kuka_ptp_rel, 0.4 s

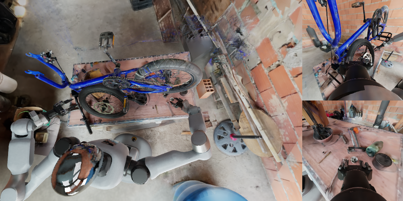R joints -142 -40 57 74 86 11 -35, 575 -301 14, 39 59 -71, 83 -56 0, 50. L joints 155 -66 -130 -134 -75 26 54, 257 359 335, 80 -44 -42, -48 -88 0, 49. Camera 165 -231 1269, 27 9 -96, 30 -96 -1

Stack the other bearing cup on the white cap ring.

R: PTP_REL {A1 0.55, A2 0.23, A3 -0.16, A4 0.18, A5 -0.09, A6 -0.23, A7 -0.26}
R: GRIP(51.6)
L: GRIP(50.3)
